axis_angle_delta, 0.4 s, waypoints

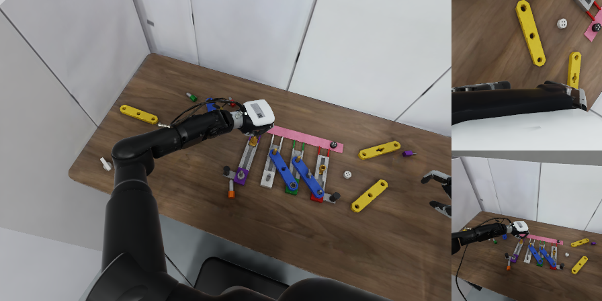R 419 -349 136, 15 32 -94, 79 53 31, 47, tips -48 125 171, -44 187 168, -39 122 101, -55 121 97, -76 122 92. L 515 133 35, 3 -2 -100, 54 -84 4, 0, tips 25 149 168, 24 162 169, 27 120 107, 46 120 106, 67 124 106. Camera 56 99 807, 42 13 -90, 31 -95 0

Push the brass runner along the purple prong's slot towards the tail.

right position: 0.0 0.0 0.0; rotation: -0.37 0.06 -0.93 0.4; gripper: 4.6; thumb: 0.0 0.0 0.0; index: 0.0 0.1 0.0
left position: -1.8 0.3 -0.6; rotation: 0.71 0.70 -0.04 1.7; thumb: 0.0 -0.1 0.0; index: 0.0 0.0 0.0
